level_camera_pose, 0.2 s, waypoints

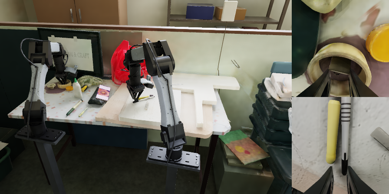R -54 558 952, -2 100 3, 48 4 -88, 23. L -543 602 1231, 0 100 10, 12 10 -99, 30. Camera 630, 0 50 86, 100 -1 0
R486639488498600503548504412023 L364650558500600510512510401030

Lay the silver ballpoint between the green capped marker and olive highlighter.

R488643486500600500548500412023 L364650558500599510512510401020
